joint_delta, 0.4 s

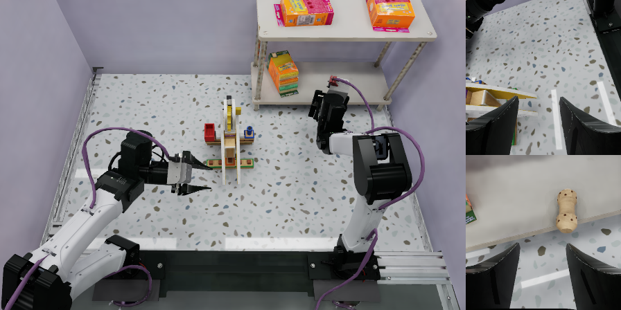R joints 6 110 55 37 19 6, 517 -307 95, 92 -24 -30, -25 -97 0, 54. L joints -23 54 36 -10 63 43, 183 78 212, 2 -98 -21, -96 4 -29, 49. Camera -170 15 961, 49 0 -87, 0 -100 1

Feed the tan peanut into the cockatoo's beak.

R487498510509549503501 L504497491494506501501
